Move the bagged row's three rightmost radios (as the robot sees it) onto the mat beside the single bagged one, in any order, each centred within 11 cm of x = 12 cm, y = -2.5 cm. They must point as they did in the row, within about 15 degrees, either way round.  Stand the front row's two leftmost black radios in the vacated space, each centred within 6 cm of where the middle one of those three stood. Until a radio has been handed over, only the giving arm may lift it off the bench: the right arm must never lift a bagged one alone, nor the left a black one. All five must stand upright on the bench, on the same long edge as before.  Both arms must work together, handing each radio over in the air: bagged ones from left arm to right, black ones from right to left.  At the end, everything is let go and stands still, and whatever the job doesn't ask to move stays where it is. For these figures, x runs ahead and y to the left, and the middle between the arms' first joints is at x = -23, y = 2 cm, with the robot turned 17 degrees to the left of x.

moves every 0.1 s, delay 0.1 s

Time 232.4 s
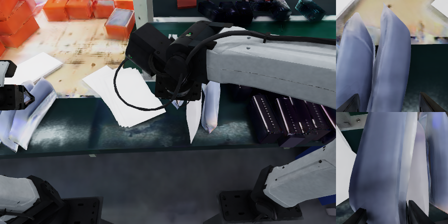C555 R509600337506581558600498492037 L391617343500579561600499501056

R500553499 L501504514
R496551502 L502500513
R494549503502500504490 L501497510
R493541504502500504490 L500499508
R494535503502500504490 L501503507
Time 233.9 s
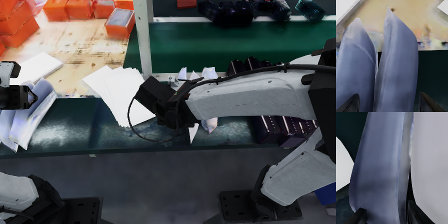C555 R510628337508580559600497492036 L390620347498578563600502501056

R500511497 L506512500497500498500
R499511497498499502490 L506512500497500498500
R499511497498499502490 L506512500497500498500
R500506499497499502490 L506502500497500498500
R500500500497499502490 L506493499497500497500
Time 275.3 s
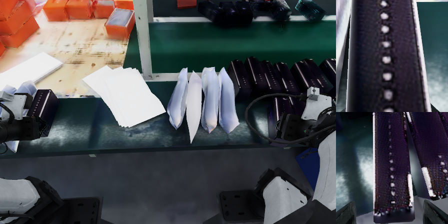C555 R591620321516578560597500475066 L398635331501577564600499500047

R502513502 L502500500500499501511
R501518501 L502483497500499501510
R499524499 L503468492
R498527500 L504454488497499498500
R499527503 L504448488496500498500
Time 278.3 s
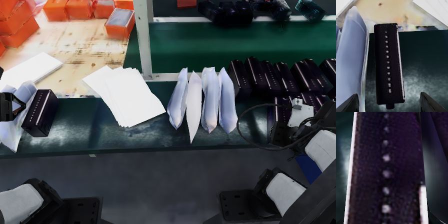C555 R592636325515579560597500476046 L398603329500576565600503497058

R499478501500499500460 L563492502496539495507
R499456501500500500460 L566495501495542494507
R499435501 L565493502496542495507
R501422505 L564491501497542495500
R495424504501497499490 L563490500497542495506
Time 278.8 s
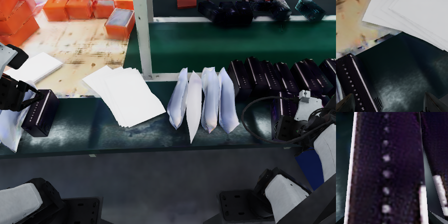C555 R592624325515579560597500476046 L417595332527577557588505452066

R487430501499495501490 L562489499497542495500
R467445502498484502490 L561489498496542495505
R450456506499473501490 L561489497496541495500
R435474509499464501490 L560489496495541495505
R429483510500459501490 L559489495495541495500
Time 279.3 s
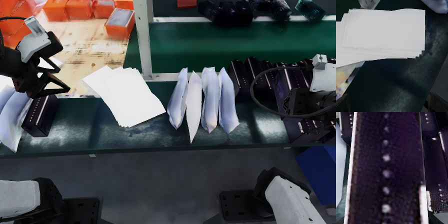C555 R583602328505579561600499493047 L437589336551578536550506414074

R430486512502457501490 L563489494494538495505
R432485515504457501490 L567488494493536495500
R433482518506457501490 L572489494493525495500
R431481520508457501490 L572490496492515495500
R431480520508457502490 L549496493491505496500
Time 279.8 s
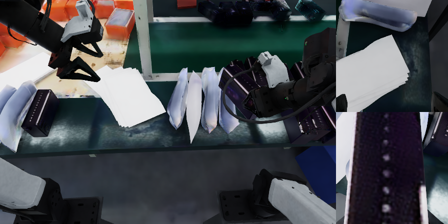C555 R555603330471583548588503547047 L462582340561579510506508400079

R430478522510457503490 L526499496492499496500
R430477523510457504490 L508504498492497497500
R429477523510456505490 L504505497492497497500
R428478521509456506490 L504505496493498497500
R427479519508455507490 L504505496493499497500
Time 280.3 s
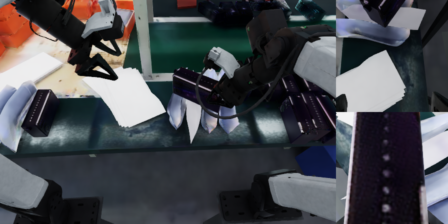C555 R529602336450583524550505587047 L471581339562578506503505400079

R426480516507454508490 L503505496494500498500
R426481512505454508490 L502505496495500498500
R449483504504467507490 L501502497497500499500
R472485496503480507490 L501501496
R490485490501490506490 L500501497
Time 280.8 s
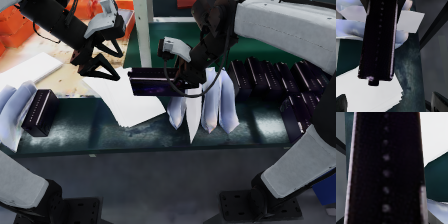C555 R503601344442581500501501600047 L472581339564577503503501400079

R493485491500494505490 L500501498
R493485494500496506490 L499501498
R493484496501497506490
R494485498501498505490
R495488498501498504490
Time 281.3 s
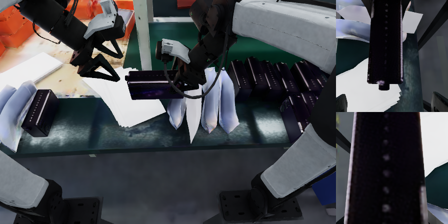C555 R502600342440580496496502600047 L472582338564577502504500400079

R498492499
R500496499
R500498499
R500498500
hold
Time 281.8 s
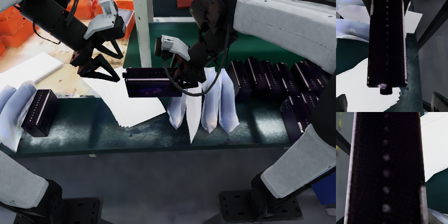C555 R501598342438578495494502600047 L472582338564577502504500400079

hold
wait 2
L508511501
L516521502
L523527503
L527524505504500500500
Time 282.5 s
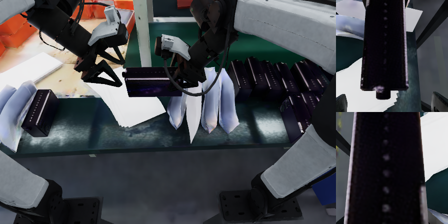C555 R501597342438578495494501600047 L473587337564577499504496400079

L523517508506499500493
L518512510506498500493
L514506511507498500491
L513505509506499500495
L509502507505499501460
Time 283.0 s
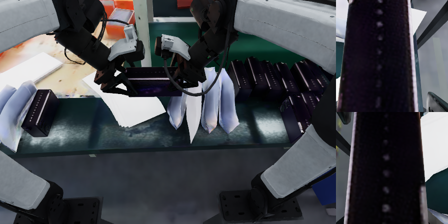C555 R501597342438578495494501600046 L480596337564576498503495400070

L506500506505499501460
L504498504504499501460
L503498501502499501460
L503498501502499501460
L503498501502500501460
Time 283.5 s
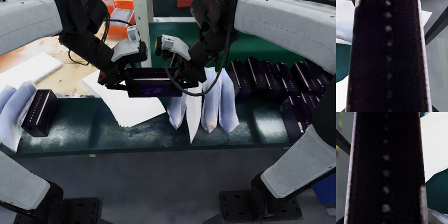C555 R502597341438578495494502600047 L481596339565576500503498400046

R500500502500501500520 L503498501
R500500502500501500520 L503498501
R500500501500501500518 L502498501
R502504497 L501496503
R503506495497500498500 L501495503502500497490
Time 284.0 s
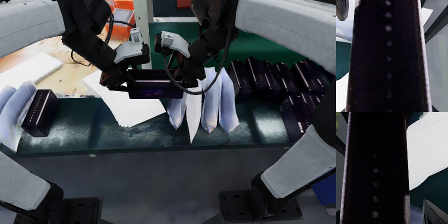C555 R501596343437577498494499600065 L482597338562578501504498400046

R503507495497500498500 L501495503502500497490
R517491496497500498500 L501495502502501497490
R530474497497500498500 L502496500
R546467498 L501496499
R554469498 L501496499
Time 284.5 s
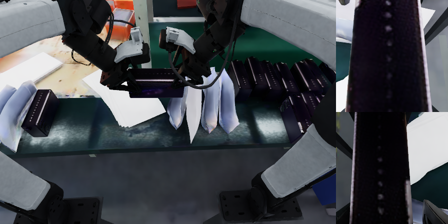C555 R506591344437578498496500600065 L482597339563578502504499400046

R558482492498496499500 L483501497500488499490
R559487491498495499500 L466508493499475499490
R538494488498494499500 L452511494499464500490
R517500487497493500500 L448509502501459501490
R501505488496493500500 L448510510502457502490
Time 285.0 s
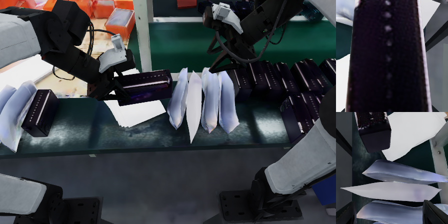C555 R528582346438578503501497600065 L472599334563577515526498403046

R498505492496494500500 L446513512501455502490
R498505494496496500500 L444514511501454502490
R498504495496496500500 L443513511501454503490
R498504497497497500500 L441512511502453503490
R498503499 L440511511502453503490
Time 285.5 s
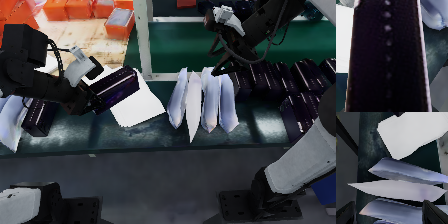C555 R528583344438578498496499600065 L453604331547577543571496430046

L437511510502453503490
L436510510502453504490
L429511509502454504490
L423512507503455505490
L427519506503467505490
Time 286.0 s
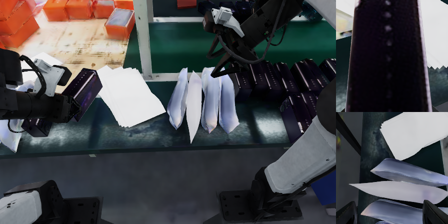C555 R528583343438578496494501600065 L432610330518579559597495477046

L436526506504480506490
L458530509504491506490
L477533512504498506490
L489529514506501506490
L490525516507501506490
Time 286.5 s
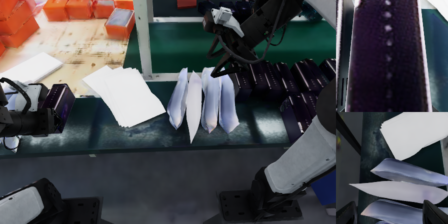C555 R528583343438578496494501600065 L416625328504581559600494502046

L488519517507500506490
L488515517507500507490
L488509516507499507490
L489507514506499506490
L490505511504498505490
